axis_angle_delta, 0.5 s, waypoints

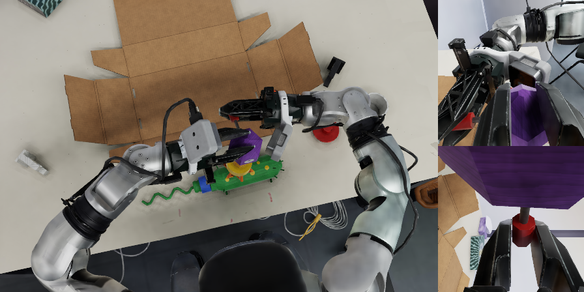R 332 -37 220, 18 98 0, 1 -1 100, 14. L 262 -52 255, 4 -98 -21, -100 -4 -3, 21. Camera 76 37 933, 27 -6 -96, -23 -97 0

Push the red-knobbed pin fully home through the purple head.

right position: -0.4 0.0 0.0; rotation: -0.66 0.23 -0.72 1.0; gripper: 0.0
left position: 0.1 0.3 -1.5; rotation: 0.75 0.61 0.25 3.3; gripper: 2.0
